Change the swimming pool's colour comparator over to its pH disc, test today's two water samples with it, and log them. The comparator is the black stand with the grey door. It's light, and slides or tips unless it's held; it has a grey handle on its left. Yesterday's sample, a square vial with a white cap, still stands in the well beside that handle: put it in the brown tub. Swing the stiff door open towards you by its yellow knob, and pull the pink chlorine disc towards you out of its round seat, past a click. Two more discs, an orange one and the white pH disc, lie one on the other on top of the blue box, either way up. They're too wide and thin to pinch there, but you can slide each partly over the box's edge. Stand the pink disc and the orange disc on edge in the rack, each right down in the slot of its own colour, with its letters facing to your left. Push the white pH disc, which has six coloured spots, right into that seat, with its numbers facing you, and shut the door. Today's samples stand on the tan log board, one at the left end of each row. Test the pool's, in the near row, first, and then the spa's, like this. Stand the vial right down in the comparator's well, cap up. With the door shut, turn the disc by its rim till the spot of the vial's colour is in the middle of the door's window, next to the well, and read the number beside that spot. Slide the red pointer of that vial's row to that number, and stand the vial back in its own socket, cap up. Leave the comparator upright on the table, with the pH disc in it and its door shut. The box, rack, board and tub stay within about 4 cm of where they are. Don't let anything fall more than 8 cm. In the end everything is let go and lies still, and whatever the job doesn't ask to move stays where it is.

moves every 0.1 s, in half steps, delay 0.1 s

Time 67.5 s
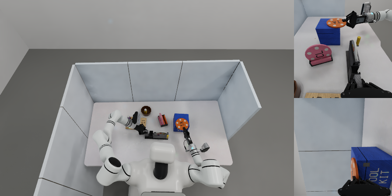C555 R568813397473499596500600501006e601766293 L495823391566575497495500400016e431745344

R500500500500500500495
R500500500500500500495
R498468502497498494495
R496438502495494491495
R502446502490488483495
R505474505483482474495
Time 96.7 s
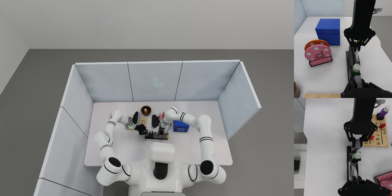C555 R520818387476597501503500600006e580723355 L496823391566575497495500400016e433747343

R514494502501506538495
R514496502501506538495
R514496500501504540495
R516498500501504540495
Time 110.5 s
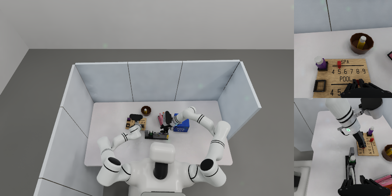C555 R522806387450587502505500600025e601726348 L479834413505584554600500492012e434755336

L490500501
L496500500
hold
hold
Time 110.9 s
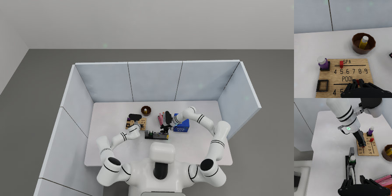C555 R522806387450587502505500600025e601726348 L478834413505584554600500492012e433754336

L498500500500500500526
L498500500500500500526
L498500500500500500521
L500500500500500500505
hold
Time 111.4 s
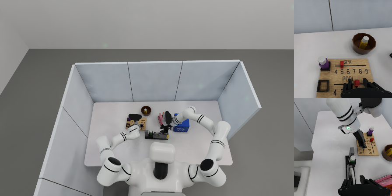C555 R522806387450587502505500600025e601726348 L478834413504584554600500492036e432754336

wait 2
L502456500500514500500
L504412500500528500500
L502416502502534500500
L503446494500536502500
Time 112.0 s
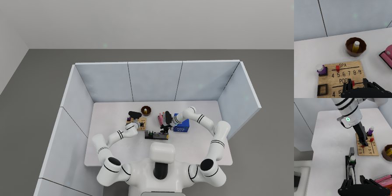C555 R522806387450587502505500600025e601726348 L480824412513584553597499478036e426749338

L514466486500536500500
L519472488500536500500e473476497
L520478484500536500500e479480496
L522480483500536498500
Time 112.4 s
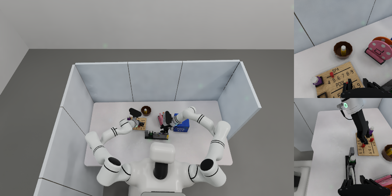C555 R522806387450587502505500600025e601726348 L483817409526584548587500451036e419741338

L520480484500536498500
L521478487500534500500
L520480485500536500500
L522480483500536498500
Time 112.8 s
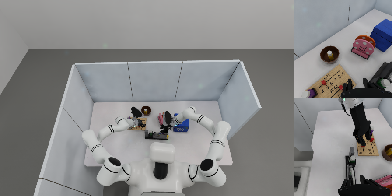C555 R522806387450587502505500600025e601726348 L489813405538584538570500429036e416735340

L520480485498534498500
L524482483498536500500
L528484483498536498500e516502512
L527490477498536498500e520508512
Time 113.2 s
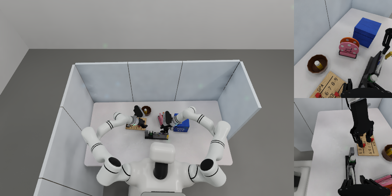C555 R522806387450587502505500600025e601726348 L493809402547584527548501412036e417732342

L531498470498536498500
L532502468498536498500
L533504472498532498500
L529508472498528500500
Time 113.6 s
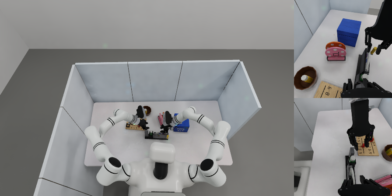C555 R522806387450587502505500600025e601726348 L498809397553584513523501403036e421733345

L525506477498524500500
L516504486498512498500
L515502490498510498500
L511504489500512500500
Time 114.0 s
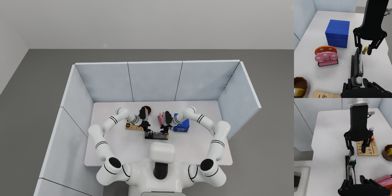C555 R522806387450587502505500600025e601726348 L502810393554584505509500400036e425734347

L514504486500512498500
L512504486500512498500
L513504488498510500500
L515502488498512500500
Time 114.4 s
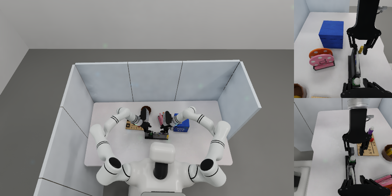C555 R522806387450587502505500600025e601726348 L503811391554584500500500400036e427734348

L511502491500510500500
L507502495
hold
hold
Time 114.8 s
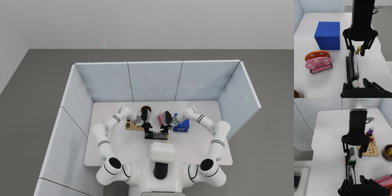C555 R522806387450587502505500600025e601726348 L505812390554584498496500400036e430735349

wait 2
L502514500
L502526500
L502530498
L500522498
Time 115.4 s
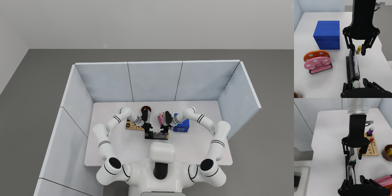C555 R522806387450587502505500600025e601726348 L505815390554584497495500400036e431736349

L500518498
L500516500
L500516498
L500516500
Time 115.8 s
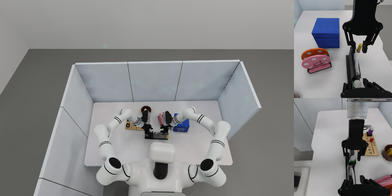C555 R522806387450587502505500600025e601726348 L505818390554584497495500400036e432738348

L498516498
L498514498
L500508500
L500504500
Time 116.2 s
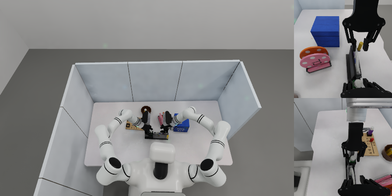C555 R522806387450587502505500600025e601726348 L505820390554584497495500400036e433739348

hold
hold
hold
L500502500500500500463
L500502500500500500463
